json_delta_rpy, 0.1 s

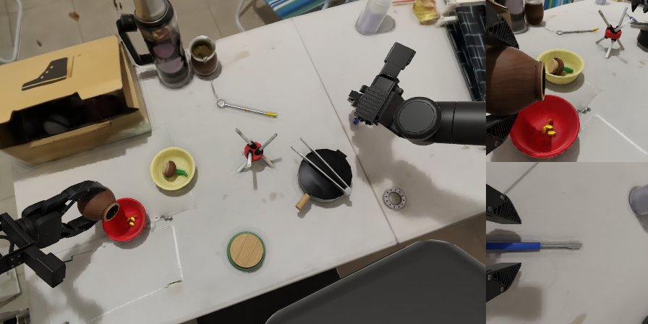R 456 -389 69, 32 -38 -87, -76 -65 0, 50. L 415 322 118, 31 -68 -67, -48 50 -73, 80. Camera 166 63 862, 30 -10 -95, -32 -95 0

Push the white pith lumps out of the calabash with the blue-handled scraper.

{"right": {"position": {"x": 5.4, "y": -3.8, "z": -13.4}, "rotation": {"roll": -0.1, "pitch": -0.4, "yaw": 0.0}, "grip": 0.33}, "left": {"grip": 0.36}}
